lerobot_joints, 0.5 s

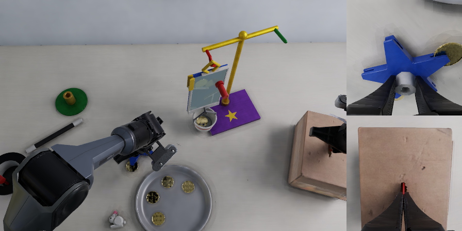R joints -21 89 -56 1 47 -2, 312 -389 134, 25 -7 -97, -26 -97 0, 1. L joints -39 120 -73 25 49 78, 346 121 33, 23 25 -94, -74 67 0, 24. Camera 2 -2 862, 47 2 -88, 2 -100 -1
{"right_j1.pos": -20.9, "right_j2.pos": 89.1, "right_j3.pos": -55.9, "right_j4.pos": 1.1, "right_j5.pos": 46.9, "right_j6.pos": -1.6, "right_grip.pos": 1, "left_j1.pos": -38.5, "left_j2.pos": 120.4, "left_j3.pos": -73.2, "left_j4.pos": 24.7, "left_j5.pos": 49.3, "left_j6.pos": 77.8, "left_grip.pos": 24}

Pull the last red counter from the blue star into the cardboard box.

{"right_j1.pos": -21.0, "right_j2.pos": 89.8, "right_j3.pos": -53.8, "right_j4.pos": 1.3, "right_j5.pos": 44.3, "right_j6.pos": -1.9, "right_grip.pos": 0, "left_j1.pos": -38.6, "left_j2.pos": 120.7, "left_j3.pos": -72.5, "left_j4.pos": 24.9, "left_j5.pos": 47.9, "left_j6.pos": 76.6, "left_grip.pos": 12}
